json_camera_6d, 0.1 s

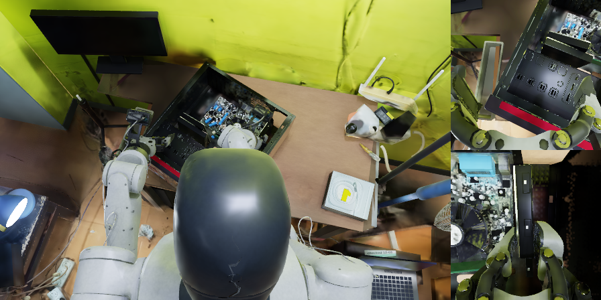R 127 -42 1357, 37 -9 92, 81 52 -28, 21. L -233 -61 1179, 14 -54 83, 98 18 -5, 121. Camera 1352, -1 -34 -94
{"right": {"position": [0.127, -0.042, 1.357], "rotation": [0.455, -0.850, -0.267, 0.809, 0.519, -0.276], "gripper": 0.021}, "left": {"position": [-0.233, -0.061, 1.179], "rotation": [0.119, -0.822, -0.556, 0.983, 0.178, -0.053], "gripper": 0.121}}

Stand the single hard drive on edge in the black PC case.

{"right": {"position": [0.128, -0.042, 1.356], "rotation": [0.455, -0.850, -0.267, 0.809, 0.519, -0.277], "gripper": 0.038}, "left": {"position": [-0.233, -0.061, 1.179], "rotation": [0.119, -0.822, -0.556, 0.983, 0.178, -0.053], "gripper": 0.121}}
